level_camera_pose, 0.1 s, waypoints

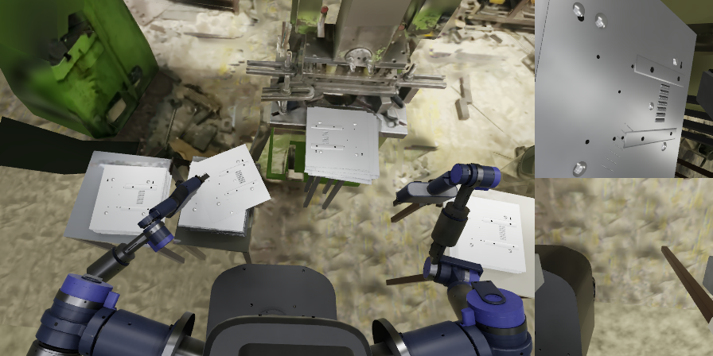R 533 1106 336, -2 100 3, 100 2 -2, 90. L -243 1167 427, 34 70 63, 59 -68 43, 90. Camera 1347, 2 93 36, 100 -2 0
R633777334498600503600502498090 L439792357534570563559432543090

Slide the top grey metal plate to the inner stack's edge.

R634777334498600503600502498090 L452793346549563560543422546090
